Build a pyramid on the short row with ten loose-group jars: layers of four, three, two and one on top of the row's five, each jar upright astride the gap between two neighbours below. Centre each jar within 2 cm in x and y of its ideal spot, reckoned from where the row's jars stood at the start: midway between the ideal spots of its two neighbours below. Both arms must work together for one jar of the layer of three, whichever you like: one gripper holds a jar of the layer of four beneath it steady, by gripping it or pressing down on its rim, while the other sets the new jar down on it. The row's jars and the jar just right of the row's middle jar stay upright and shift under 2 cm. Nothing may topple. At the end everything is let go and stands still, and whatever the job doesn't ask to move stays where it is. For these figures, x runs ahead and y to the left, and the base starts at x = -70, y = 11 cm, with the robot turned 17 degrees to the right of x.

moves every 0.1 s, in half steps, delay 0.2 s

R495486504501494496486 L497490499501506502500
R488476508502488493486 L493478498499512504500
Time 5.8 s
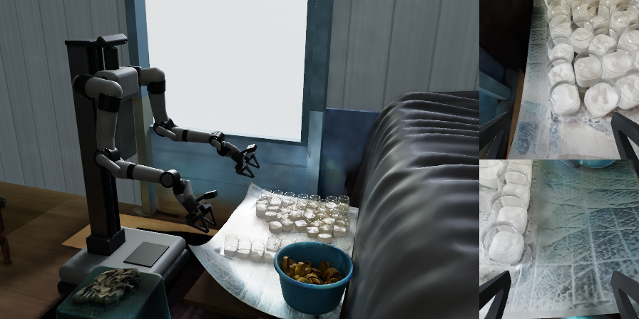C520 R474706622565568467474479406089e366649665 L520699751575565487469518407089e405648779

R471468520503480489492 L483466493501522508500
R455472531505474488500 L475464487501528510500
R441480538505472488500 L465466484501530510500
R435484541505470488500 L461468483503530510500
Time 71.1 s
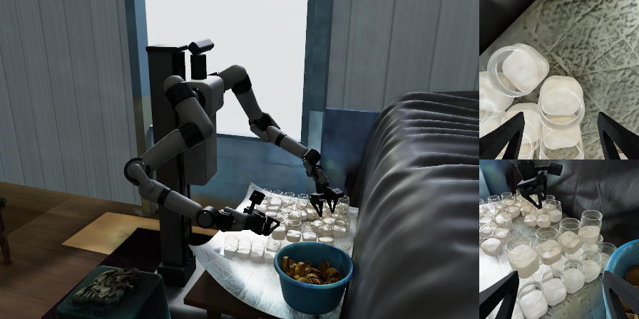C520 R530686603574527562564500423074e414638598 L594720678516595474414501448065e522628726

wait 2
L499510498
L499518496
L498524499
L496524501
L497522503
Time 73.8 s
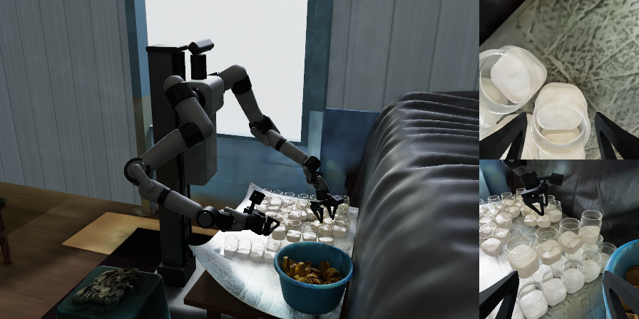C520 R530686603574527562564500423074e414638598 L595727677517595473414501448059e522630720

L500500500500500500490
L499500498500500500490
L499500498500500500490
L500500500500500500495
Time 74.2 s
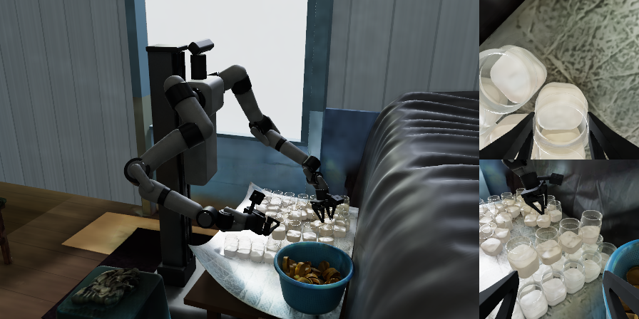C520 R530686603574527562564500423074e414638598 L595727677517595473414501448045e522630720

L500500500500500500495
L499486498500500500495
L499472498500502500505
L497450490
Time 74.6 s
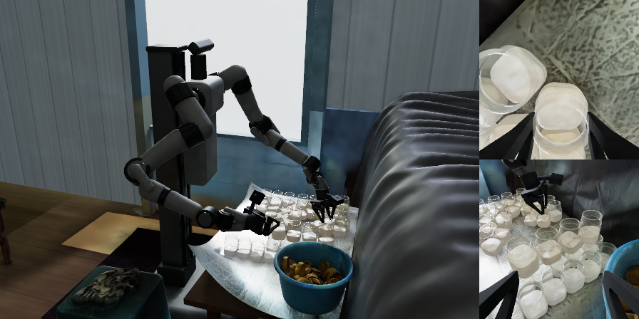C520 R530686603574527562564500423074e414638598 L595727677517595473414501448045e522630720

L493442483500504500500
L492430469499508498500
L490426461501508498500
L490422453501508498500
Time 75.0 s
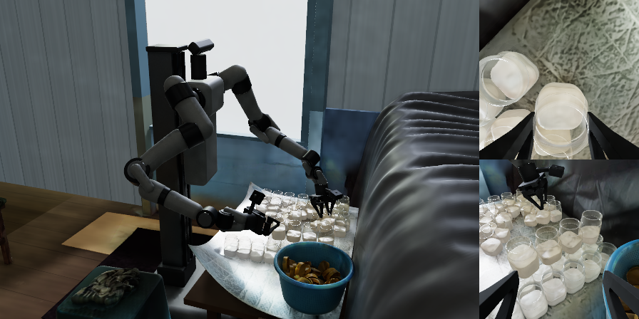C520 R530686603574527562564500423074e414638598 L592719674515595472413499450045e522629725

L486422448499510498500
L484422440499510498500
L481424435501510498500
L477424423499510498500
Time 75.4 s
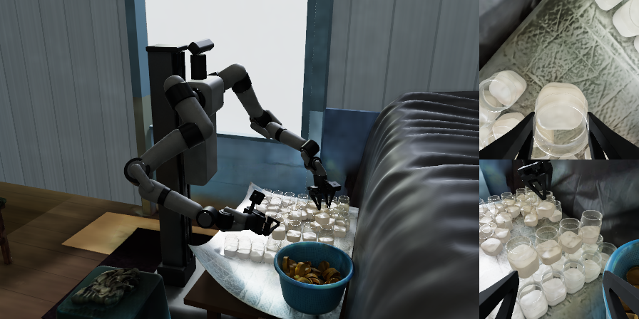C520 R530686603574527562564500423074e414638598 L588705665513595472410499456045e523625727

L474420410497512497500
L477432415497510497500
L482448426498508499500
L482456432499508498500
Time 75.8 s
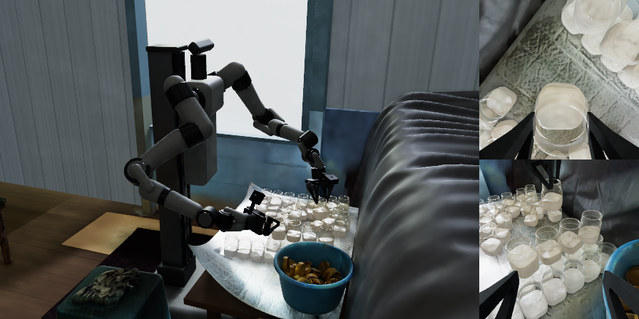C520 R530686603574527562564500423074e414638598 L582692651511595472408500462045e526623724

L491470457
L493476452499506498500
L489480443500506500500
L483476428500508500500
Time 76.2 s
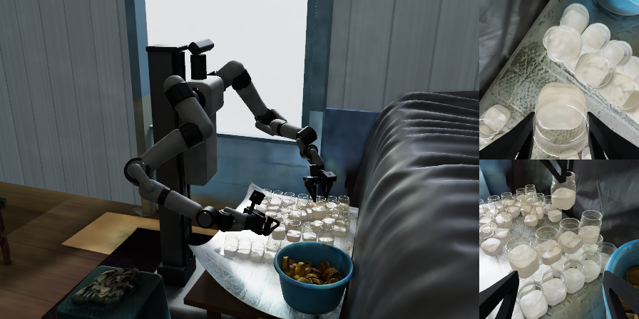C520 R529686603574527562564500423074e414638598 L579685639510595470406500466045e528622716

L491478449499506498500
L498490459
L501504467501502498500
L497506464e510482468
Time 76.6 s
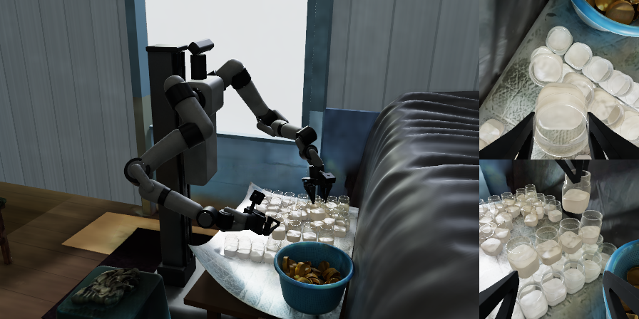C520 R530686603574527562564500423074e414638598 L576682628508595469405499470045e530621709

L497498466499506498500e510478477
L505498480
L506506490
L503508497
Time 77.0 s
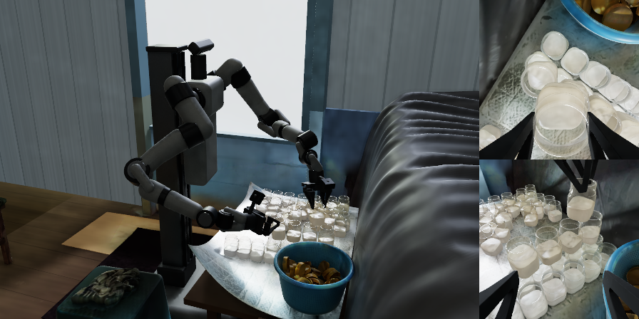C520 R530686603574527562564500423074e414638598 L575685624508595471404499472045e531619704

L501506498
L500508494
L500512494
L499512496
